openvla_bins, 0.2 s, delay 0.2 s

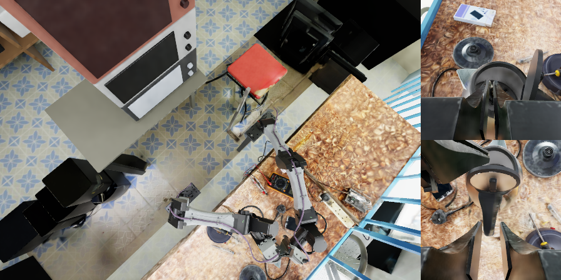R 240 442 960, 49 74 46, -82 57 -5, 23. L 316 528 977, -65 76 8, -75 -66 9, 6. Camera 1271, 0 -18 -98

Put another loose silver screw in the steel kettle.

128 128 128 128 128 128 69 128 128 127 128 129 129 0
